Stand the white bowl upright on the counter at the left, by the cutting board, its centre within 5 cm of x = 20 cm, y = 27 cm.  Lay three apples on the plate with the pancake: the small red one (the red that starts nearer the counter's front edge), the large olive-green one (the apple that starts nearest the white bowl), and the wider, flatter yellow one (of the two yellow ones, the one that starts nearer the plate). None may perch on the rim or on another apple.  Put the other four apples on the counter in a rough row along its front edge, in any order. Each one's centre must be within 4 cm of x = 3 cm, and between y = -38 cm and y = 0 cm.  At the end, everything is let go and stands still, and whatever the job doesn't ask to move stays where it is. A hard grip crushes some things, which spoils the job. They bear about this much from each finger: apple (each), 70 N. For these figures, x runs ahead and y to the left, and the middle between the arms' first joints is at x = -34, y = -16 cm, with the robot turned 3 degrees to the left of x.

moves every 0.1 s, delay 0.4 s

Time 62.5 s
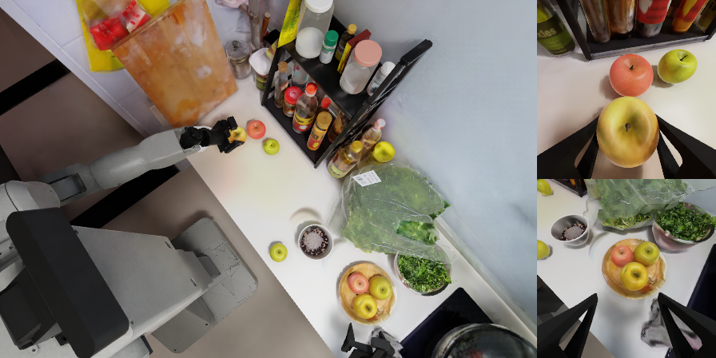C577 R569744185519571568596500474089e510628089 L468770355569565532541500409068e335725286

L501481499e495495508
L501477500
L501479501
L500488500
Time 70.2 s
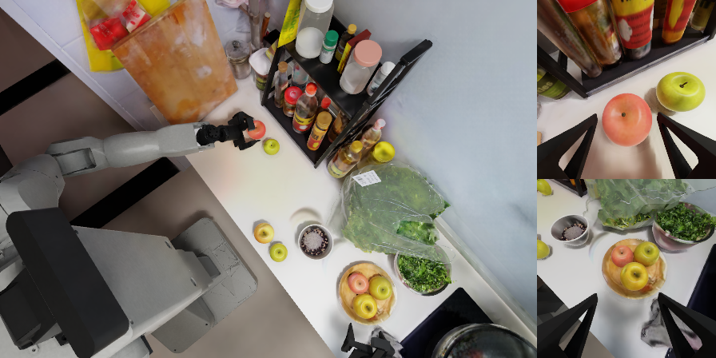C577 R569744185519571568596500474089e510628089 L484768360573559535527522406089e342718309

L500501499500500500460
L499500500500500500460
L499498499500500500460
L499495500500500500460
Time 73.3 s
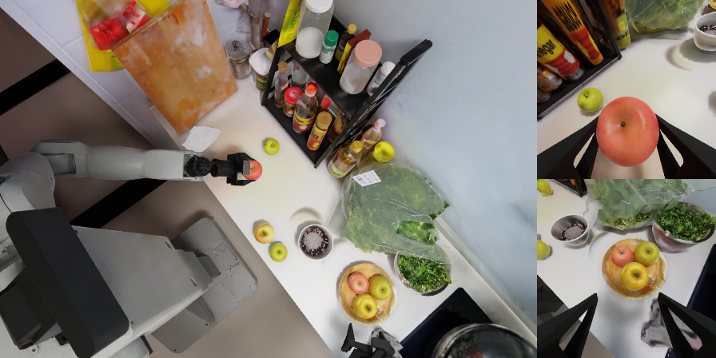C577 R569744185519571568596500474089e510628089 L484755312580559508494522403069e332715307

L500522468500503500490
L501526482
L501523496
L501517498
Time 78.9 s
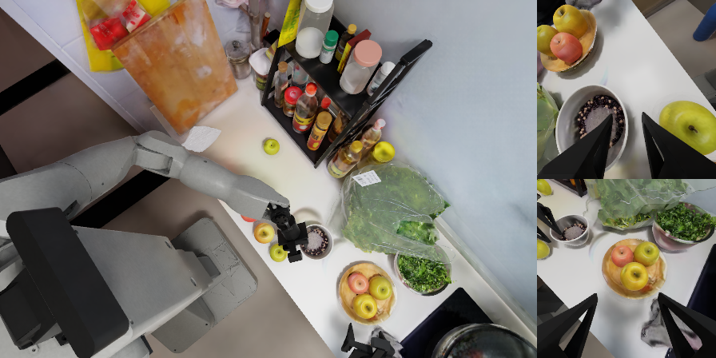C577 R569744185519571568596500474089e510628089 L524766244536577447407527476043e405717315

L501499498500500500491
L500500498500500500492
L500499498500500500492
L500497498
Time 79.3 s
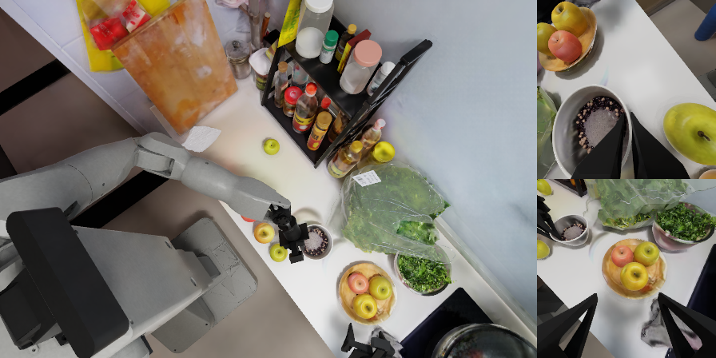C577 R569744185519571568596500474089e510628089 L526767244537576447407528475010e406718314

L500494499
L500487499
L500480500
L501476500
L503476501
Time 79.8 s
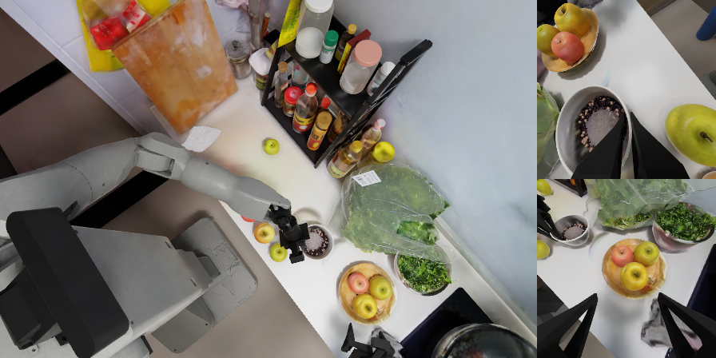C577 R569744185519571568596500474089e510628089 L526767244537576447407528475009e406718314

L506481504
L507487503
L505492502
L504493501
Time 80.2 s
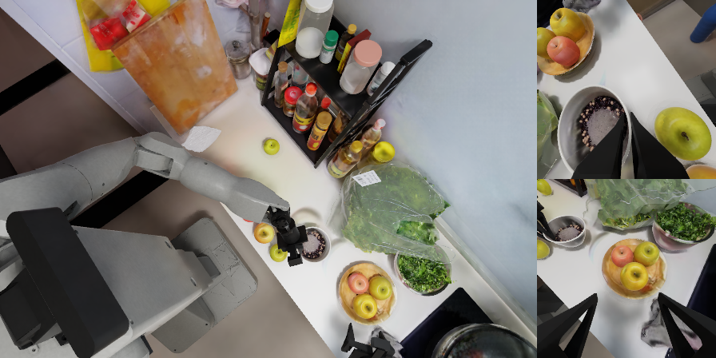C577 R569744185519571568596500474089e510628089 L523763241534578447406524476009e405718314

L504493502
L504493502
L504493501
L503495501
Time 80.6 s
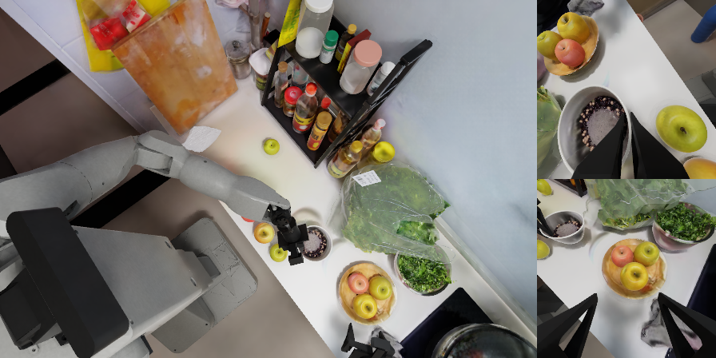C577 R569744185519571568596500474089e510628089 L524761243535577447406525475009e406717315

L502497501
hold
hold
hold
L497496506
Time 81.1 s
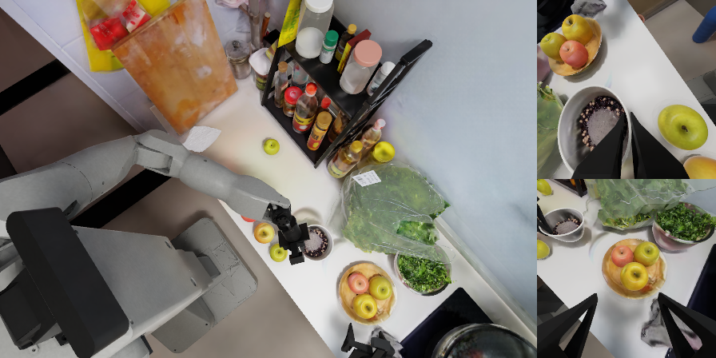C577 R569744185519571568596500474089e510628089 L525760243536577447407526475009e406717316

L494492512500499500492
L486483530500494500492
L479480546501489500492
L472482559501484501492
L467488564501481502492
L465492564500478501492
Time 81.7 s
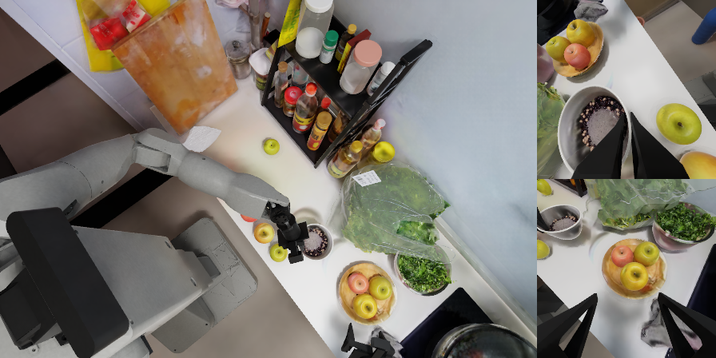C577 R569744185519571568596500474089e510628089 L524756245537576447407527474009e403716318

L462499560500477502492e438499504
L461505559500475503492e439501497
L462507558500474502492
L461508558499473502492
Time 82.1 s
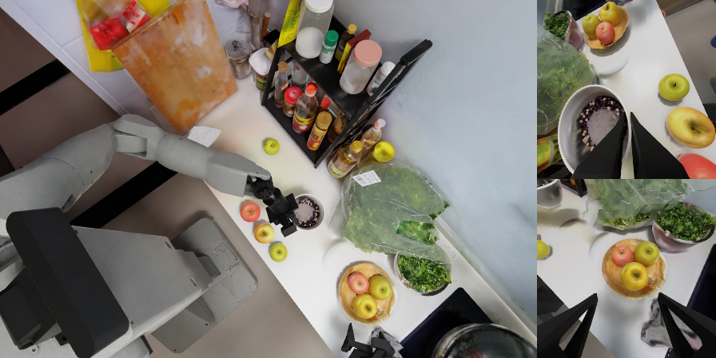C577 R569744185519571568596500474089e510628089 L518746266548576456415529456009e390712326

L460510560499472502492
L461509564500471502492e451503480
L459508566500469502492e455506475
L457509569499468502492e459507471
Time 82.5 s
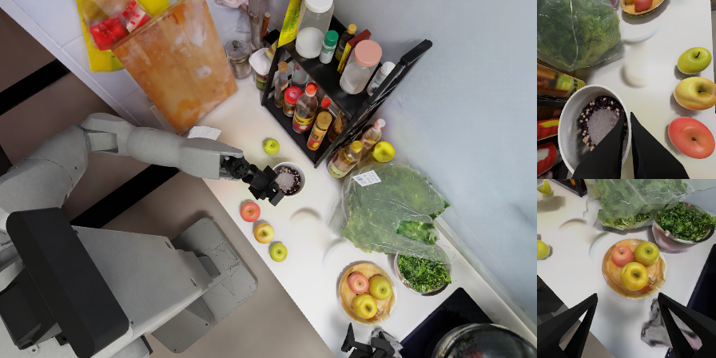C577 R569744185519571568596500474089e510628089 L504744293561576477438528427009e365712327

L456509570499468502492e464509468
L455512573499469502492e469510467
L456515571499470502492e472498486
L458524565498474502492e477496491
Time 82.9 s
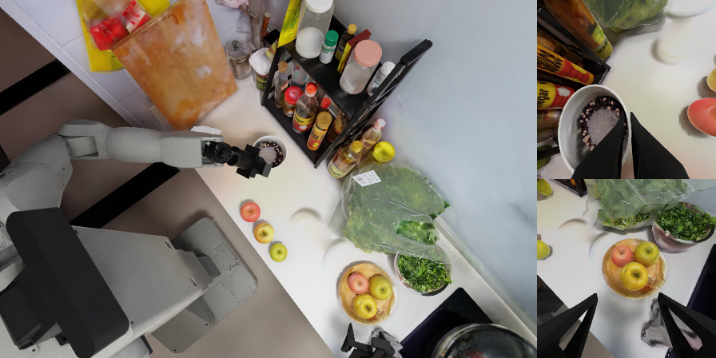C577 R569744185519571568596500474089e510628089 L495744314565576497463529412009e352713322

L460529561498480503492
L468531557502484502492
L476538541499488501492
L485540521498494501492
